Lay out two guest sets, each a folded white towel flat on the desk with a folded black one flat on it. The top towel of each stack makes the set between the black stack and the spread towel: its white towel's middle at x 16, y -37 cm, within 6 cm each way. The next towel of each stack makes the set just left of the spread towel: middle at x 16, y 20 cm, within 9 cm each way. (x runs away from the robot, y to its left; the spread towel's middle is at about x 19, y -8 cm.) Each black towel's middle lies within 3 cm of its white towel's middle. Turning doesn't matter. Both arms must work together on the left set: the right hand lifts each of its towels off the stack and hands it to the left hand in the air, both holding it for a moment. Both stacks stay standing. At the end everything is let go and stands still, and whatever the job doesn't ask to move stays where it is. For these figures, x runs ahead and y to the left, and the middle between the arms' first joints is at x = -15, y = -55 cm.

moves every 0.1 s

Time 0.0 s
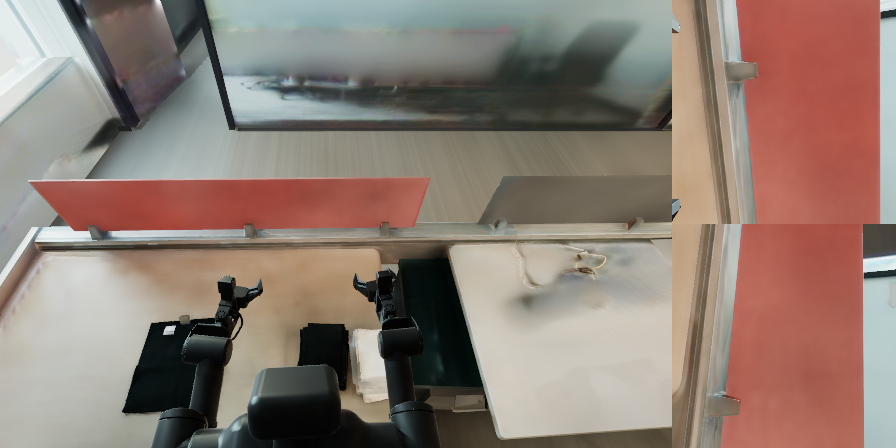C551 R537760413483527595598499518107e553760277 L426764408512528595599501487107e415761271

R502500496498500500500 L495500494
R504500492495500500500 L491500489501501500500
R509499483489500500487e521496502 L479501475503501499495
R513499476485499500487e526494505 L469502463504501499495e470491455
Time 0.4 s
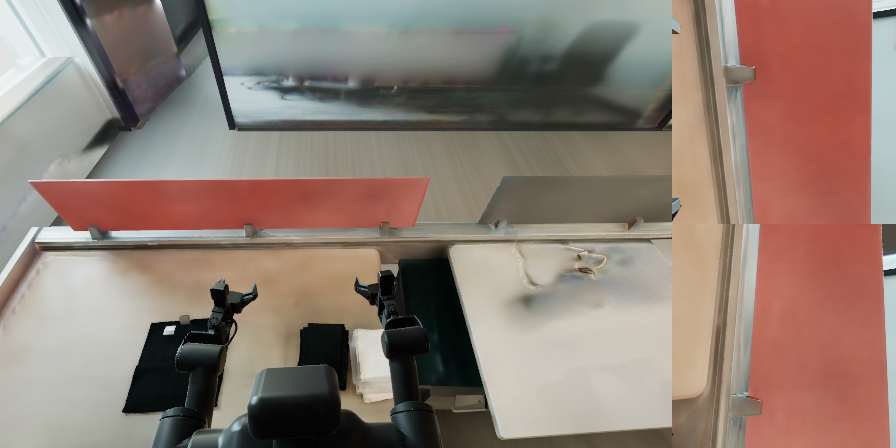C551 R537762409482536591598502518104e556760277 L423763403514525596599501486106e413761266

R521495468481499498475 L460505452505501499492e466485443
R523495461476499499483 L455505447505502500495
R525491460475500499474 L455508444504502500492
R525490460475500500482 L454506445505502500495
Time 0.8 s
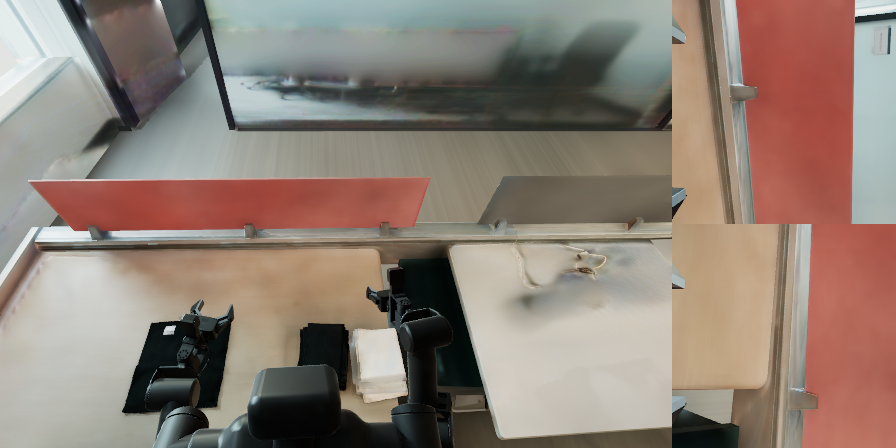C551 R544763395481563575598507519071e566755285 L406763380518515597598501482096e403753241

R532499448468499499473e596443519 L454506444505502499492
R538500433461499499482e611423512 L452508445504501499495
R545504419454500498483e615407505 L452508445504500499492e495476463
R553511407447501498492e609396501 L453507445504500499494e495476469
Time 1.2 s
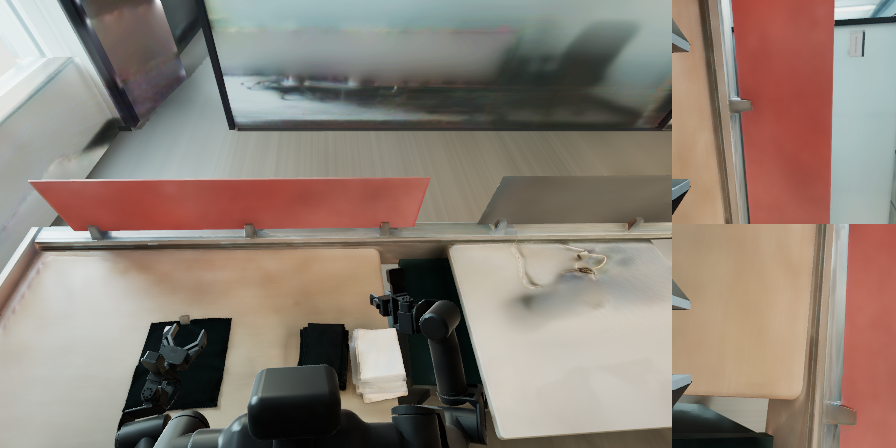C551 R543765388477574564597509524048e582747289 L390763361521506598598500479089e403746226

R557522399442503497495e596395498 L458507450503501499493
R560530396441505496500e580400498 L461506455504501499495
R558533404445507494500e560414498 L472505468
R551532419454508494500e540434499 L481505480501499500500e493491494
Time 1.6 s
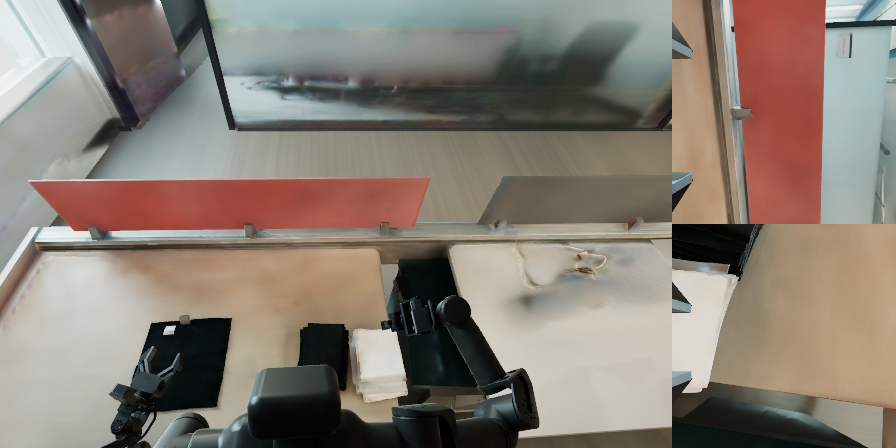C551 R554774359478596516596519518043e604723290 L376765342523500597597501477082e403740219

R537524447470506495500e521458500 L492501491e491492497
R517514478488502496500 L498503497
R501504494496500500500
R501501498
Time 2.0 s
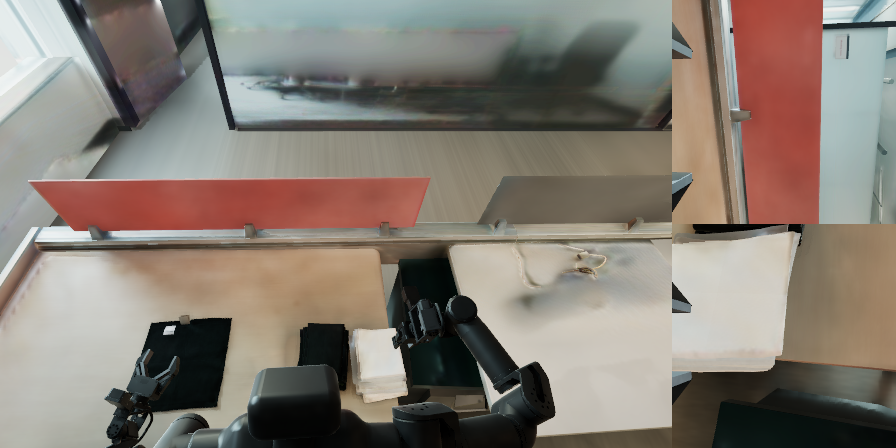C551 R561779350483598498598517511043e609714290 L375765341523500597597501477082e401739218

hold
hold
hold
R500509500
R500518500
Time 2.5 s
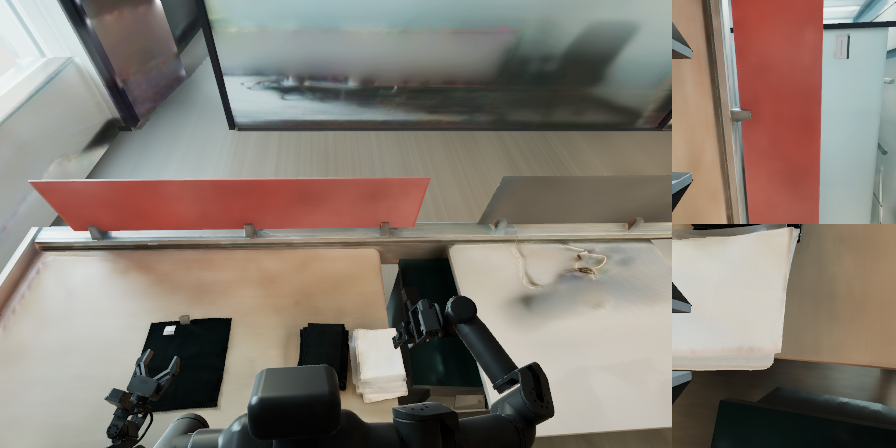C551 R561781350483599498598517512043e608715290 L375765341523500597597501477082e401739218

R498527499500500500493
R498531499500501500493e495512499
R496526498499501501495e496507500
R498519498
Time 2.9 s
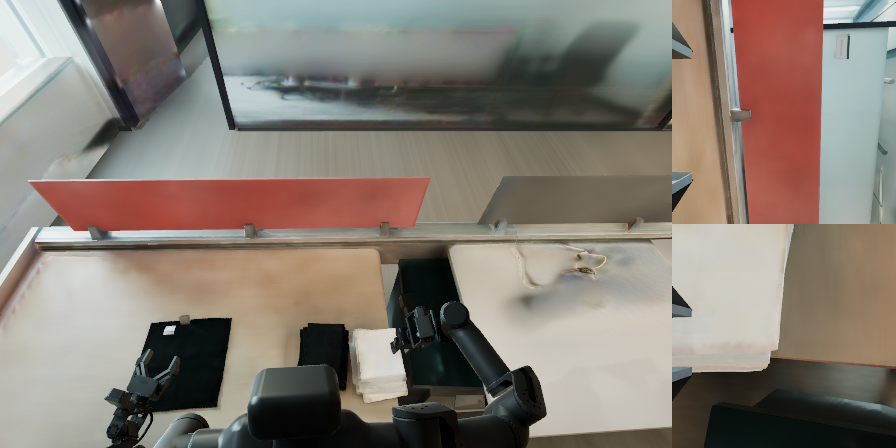C551 R560791349483599497598517511037e607719290 L375765341523500597597501477082e401739218

R498510500500500500463
R499504500500500500463
R499500500500500500475
R500500501500500500491
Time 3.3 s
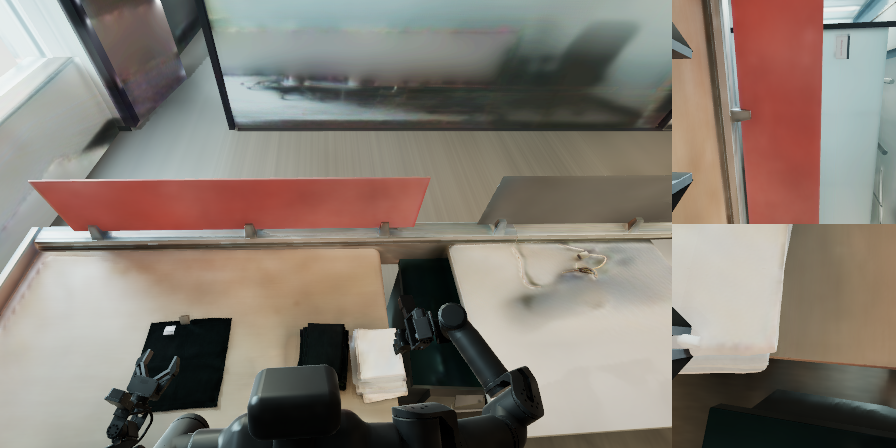C551 R560794349483599497598517511009e606720290 L375765341523500597597501477082e401739218

R500500500500500500491
R500500500500500500491
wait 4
R498494500
R497489500
R495475500
R493463500
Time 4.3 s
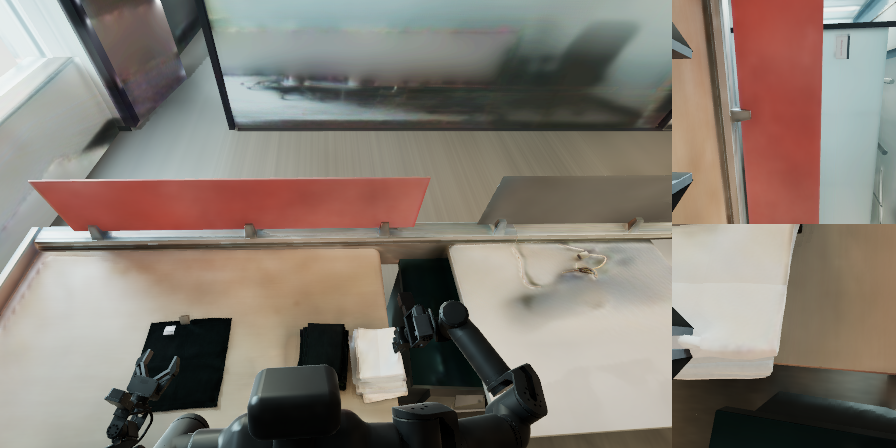C551 R558789349483598497598517510009e607718290 L375765341523500597597501477082e401739218

R488449501501500501491
R483441501
R475440502501501503491e508470508
R468442502501502506491e506473509
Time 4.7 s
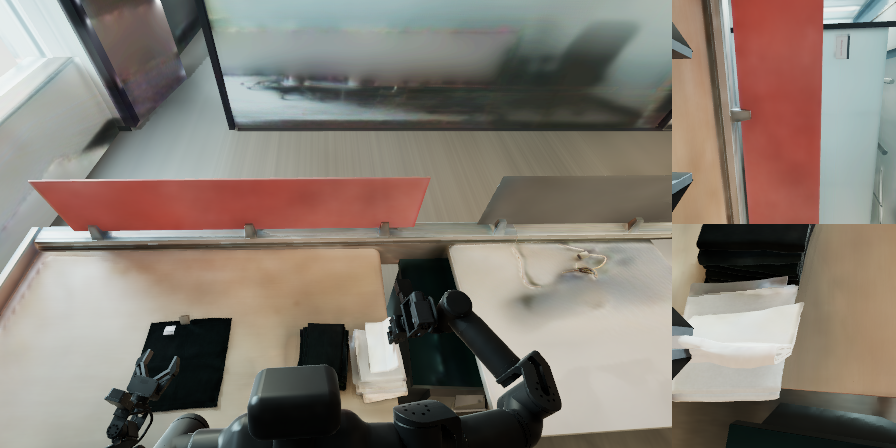C551 R549763349478597497597522508009e610708293 L375765341523500597597501477082e401739218

R462446503501503507491
R455451504501503509491
R446461501501502510491
R441468499501502510491e492498522
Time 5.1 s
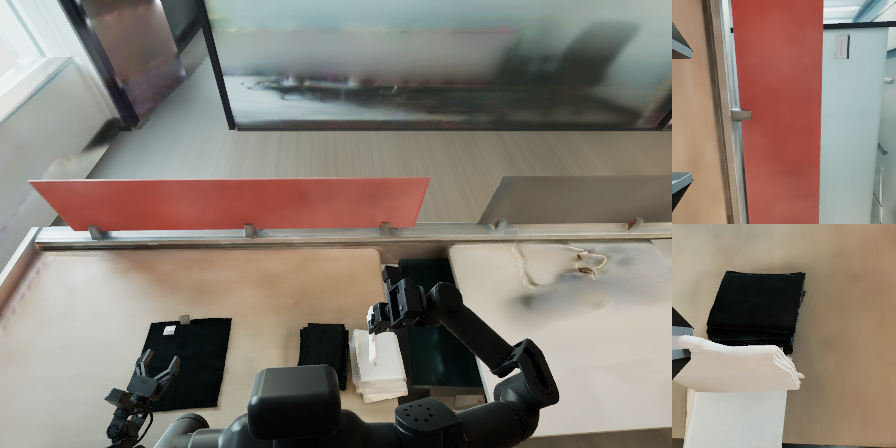C551 R529745349465594498594535503009e608706299 L375765341523500597597501477082e401739218

R436478496500501509491e487500527
R435486495501500506491
R431494493501499506491
R432498491500498506491
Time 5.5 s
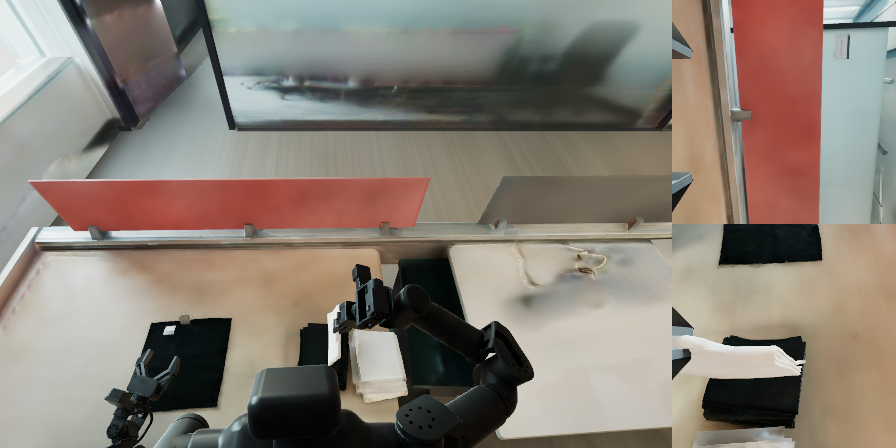C551 R506740348457590499590543501009e601709309 L375765341523500597597501477082e401739218

R432501490500498505491e466515535
R432501491500499505491e462511535
R433504492500499505491
R433509492500498505491
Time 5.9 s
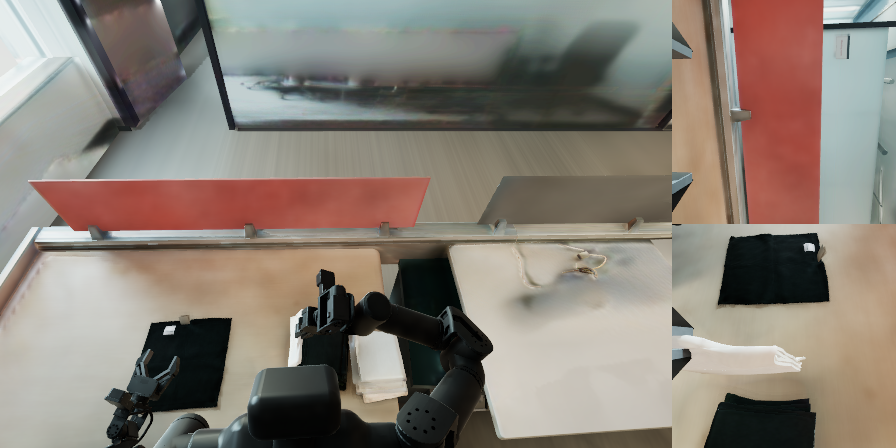C551 R478741344450587499587550501009e585716322 L375765341523500597597501477082e401739218

R434516493500499505491
R436521494500499504491
R439528494499499504491e454511515
R440532496499499504491e455510511
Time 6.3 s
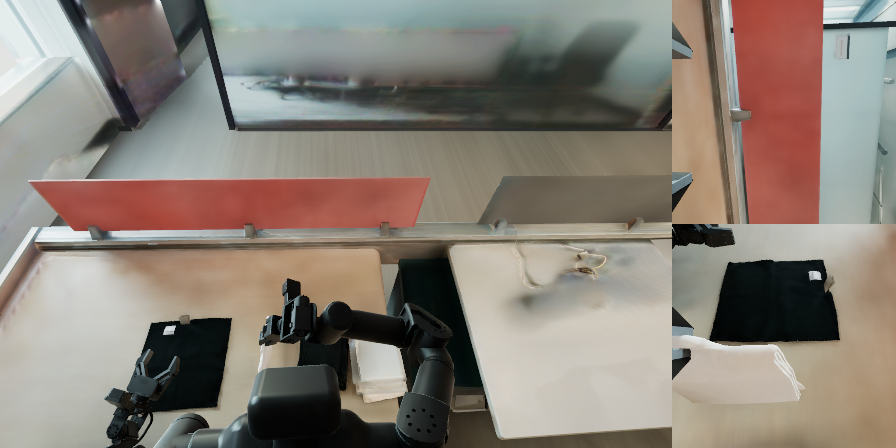C551 R448751342443582499582557502009e563724330 L375765341523500597597501477082e401739218

R444536499499499502491
R443536498499500502491
R447536498499500502491
R450534497499500503491
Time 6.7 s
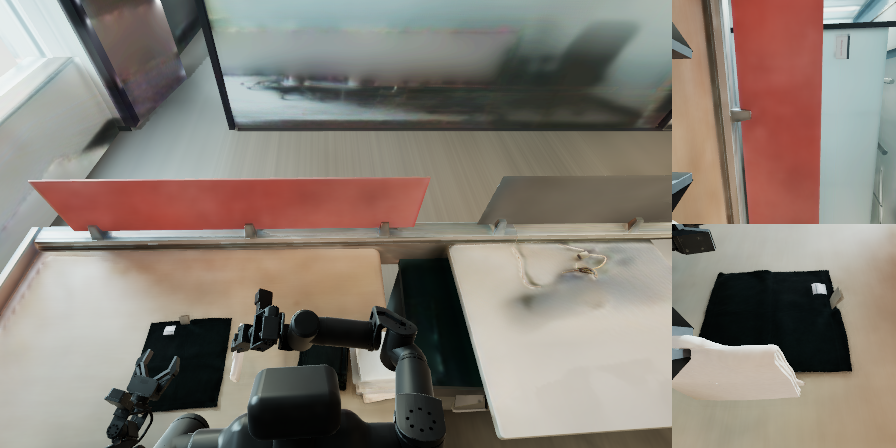C551 R428763341440580498580560502009e546728331 L375765341523500597597501477082e401739218

R464529499
R475525498500499499491
R496522500500500495491
R511521499500500492491
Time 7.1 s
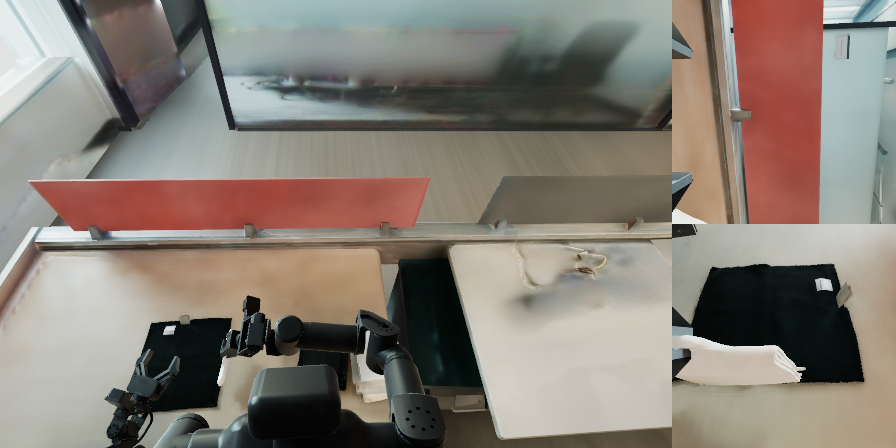C551 R419774340443582498582557502009e536730329 L375765341523500597597501477082e401739218

R526528501500500488491
R535534501500500485491
R538539501500500484491
R537542500500500485491
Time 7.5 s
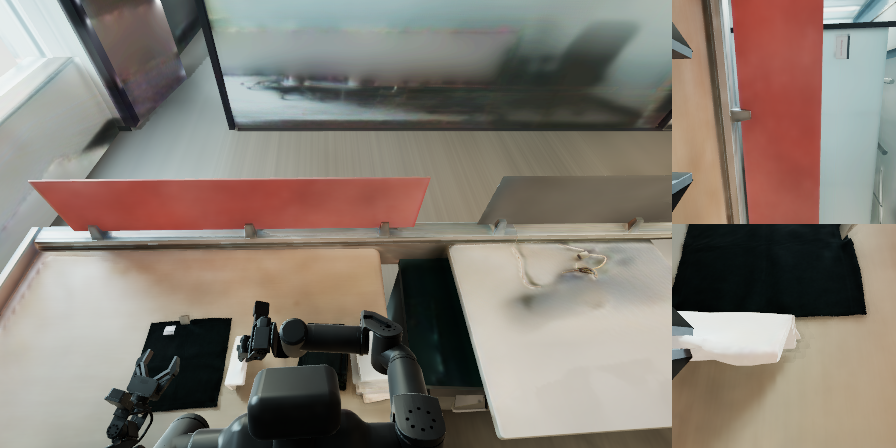C551 R432788341460592498592540502009e539730329 L375765341523500597597501477082e401739218

R533540500500500486491
R531537500500500487491
R529534499500500489491
R530533499500500489491
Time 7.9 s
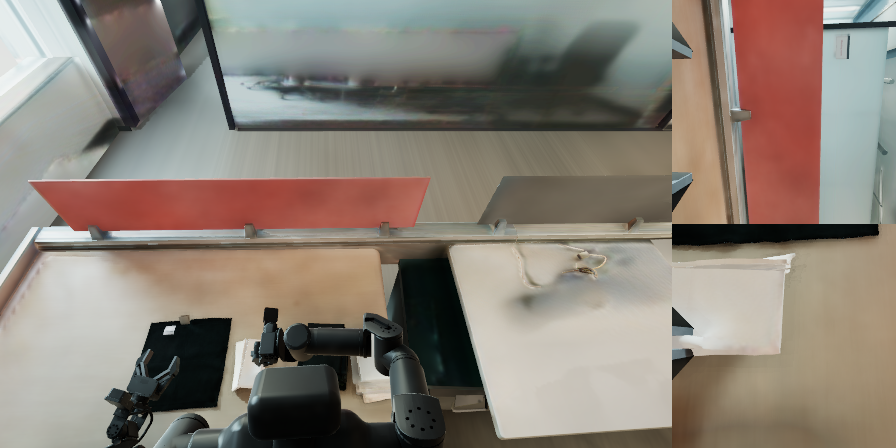C551 R445802341477597499597523502009e541731328 L375765341523500597597501477082e401739218

R528531499500500489491
R526529500500500490491
R519521500500500493491
R513514499500500495491
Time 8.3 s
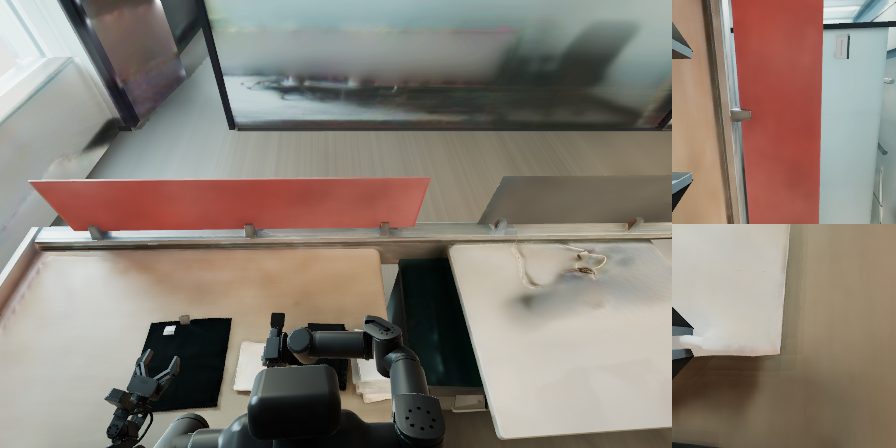C551 R453811341488599499599512502009e541732328 L375765341523500597597501477082e401739218

R506507499500500498515
R503503499500499499515
R501501500500499500513
hold
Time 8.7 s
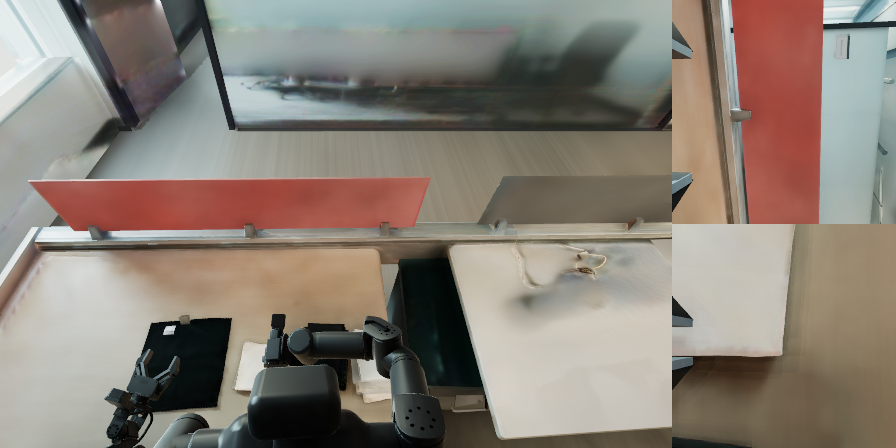C551 R454813341489599499599511503023e541733327 L375765341523500597597501477082e401739218

hold
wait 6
R501493500
R501487500
R501470500500501500506
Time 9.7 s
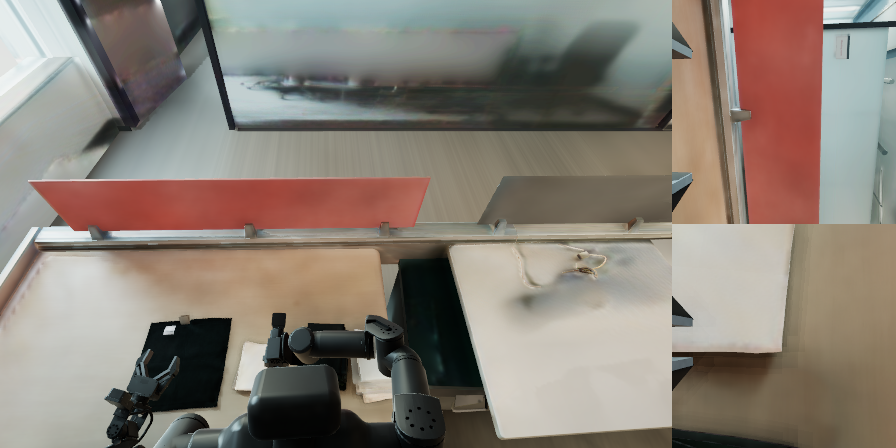C551 R455810341490600499599510503024e543731328 L375765341523500597597501477082e401739218

R501456500500501500506
R501443502500500501510
R503436502500500502507
R514441504501500502509e523469516
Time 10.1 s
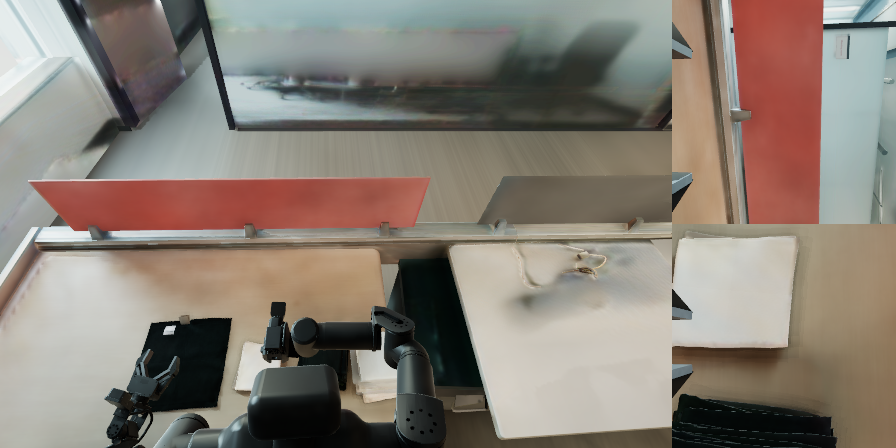C551 R457791341491600499600509502033e547727331 L375765341523500597597501477082e401739218

R524449505501501502506e531466514
R542466510501501502500
R553479510500501503500
R561491511500502503500
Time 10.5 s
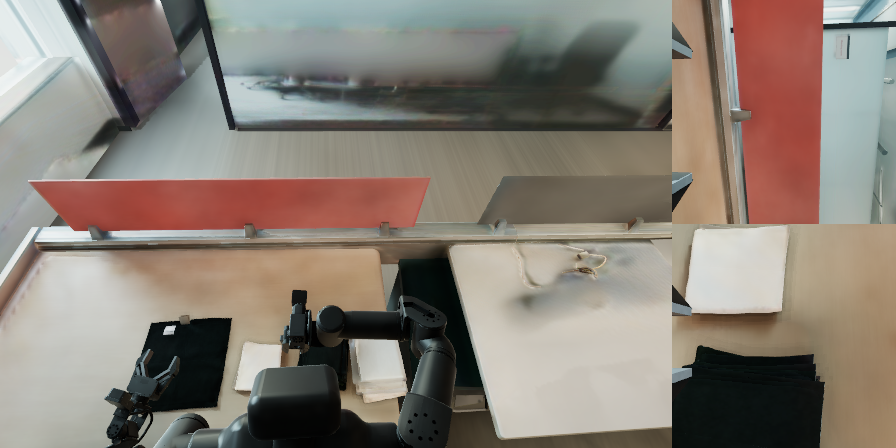C551 R475776345487599499599513501039e568715332 L375765341523500597597501477082e401739218

R561496510501502503500e559476481
R563500509500503502500e555474477
R565501510
R558503507500501501500
